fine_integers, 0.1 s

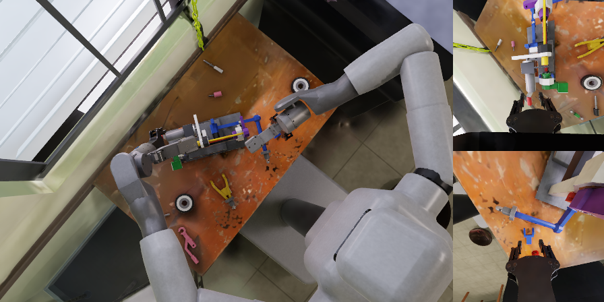R 319 -160 57, 1 1 -100, 97 -26 0, 47. L 571 102 180, 8 -37 -92, -76 57 -30, 39. Camera 368 78 1330, 3 -6 -100, -78 -62 1
31899,-16038,5667,-24887,-19111,-192,4744,57058,10192,17999,12905,-27042,5805,3950

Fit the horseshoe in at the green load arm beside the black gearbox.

31811,-16377,5286,-25029,-19081,-68,4732,57050,10213,17998,12919,-27032,5790,3989
